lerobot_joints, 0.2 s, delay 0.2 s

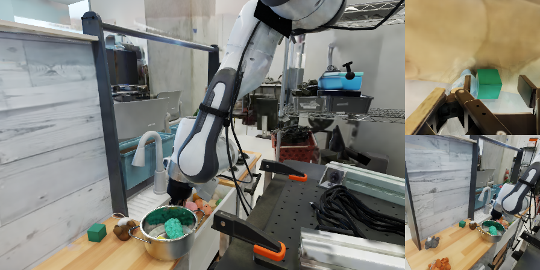R joints -22 73 13 -96 -19 177 -19, 606 -39 -63, 18 13 -98, -32 94 7, 59. Camera 209 417 382, 51 -82 -25, -85 -53 0
{"j1.pos": -22.0, "j2.pos": 73.3, "j3.pos": 12.8, "j4.pos": -96.0, "j5.pos": -19.1, "j6.pos": 176.7, "j7.pos": -18.8, "grip.pos": 67}

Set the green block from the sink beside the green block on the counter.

{"j1.pos": -21.9, "j2.pos": 76.4, "j3.pos": 13.0, "j4.pos": -92.4, "j5.pos": -19.1, "j6.pos": 177.8, "j7.pos": -19.1, "grip.pos": 46}
